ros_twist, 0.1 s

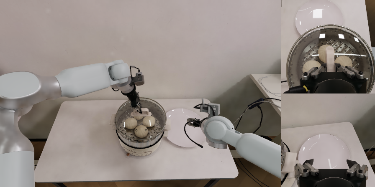R 484 -335 280, 61 -10 -79, -17 -99 0, 89. L 554 -41 287, 2 -31 -95, -100 -1 -1, 20. Camera 13 -37 1001, 68 0 -73, -1 -100 0

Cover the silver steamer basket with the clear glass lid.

right_twist: {linear: {x: 0.000, y: 0.000, z: 0.000}, angular: {x: 0.00, y: 0.00, z: 0.00}}
right_gripper: {position: 0.090}
left_twist: {linear: {x: -0.005, y: -0.004, z: -0.024}, angular: {x: -0.04, y: 0.03, z: 0.03}}
left_gripper: {position: 0.000}
